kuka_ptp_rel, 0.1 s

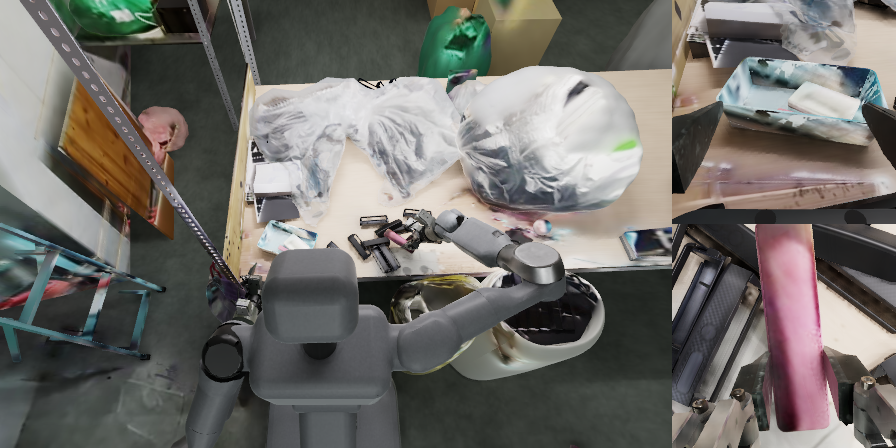R joints 48 25 -112 94 66 -22 -27, 486 -302 53, 23 35 -91, 83 -56 0, 35. L joints 113 -69 -34 -133 -16 3 -1, 362 219 135, 95 -16 -27, -16 -99 1, 88. Camera -177 -49 1339, 51 2 -86, 0 -100 -2

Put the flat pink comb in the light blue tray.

R: PTP_REL {A1 -0.25, A2 -0.45, A3 0.94, A4 0.19, A5 -0.32, A6 -0.44, A7 -0.19}
R: GRIP(0.0)
